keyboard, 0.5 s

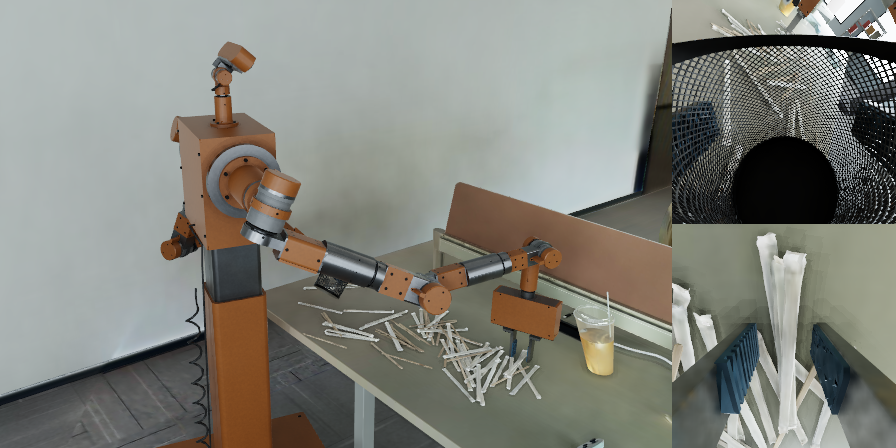R 463 872 1447, 0 100 0, 82 0 -58, 34. L 2 782 1724, 70 41 -59, -25 -63 -73, 88. Base. Camera 895, 0 34 94, 100 0 0

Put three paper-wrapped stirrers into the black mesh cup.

R> f4 x2 L> x14
